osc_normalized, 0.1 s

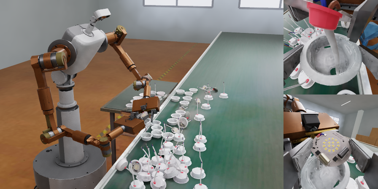R 473 -245 194, 41 90 16, 89 -43 15, 48. L 475 -226 155, 24 -84 -48, -96 -12 -26, 71. Camera 991 -1671 874, -33 88 -34, 94 35 0

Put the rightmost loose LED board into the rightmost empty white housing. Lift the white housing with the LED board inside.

[0.000, 0.013, -0.033, -0.029, -0.012, -0.009, -0.07, 0.000, 0.000, 0.000, 0.000, 0.000, 0.000, -0.64]
